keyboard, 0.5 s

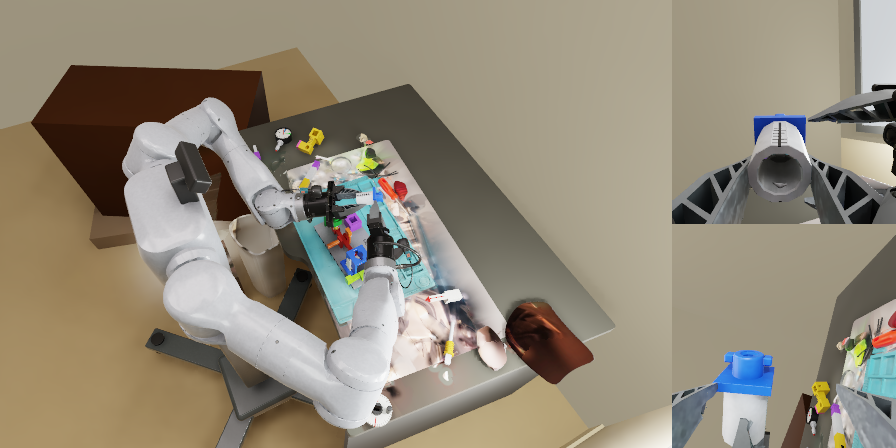R 112 879 653, 3 -1 100, 30 95 0, 78. L 71 874 688, 98 -21 -2, -2 0 -100, 34. Camera 1118, 0 82 57, 100 0 0

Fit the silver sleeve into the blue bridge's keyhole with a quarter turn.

R> a21 f47 s19 k1 e3 l11 z3 L> a1 r14 s8 i4 e3 j7 x15
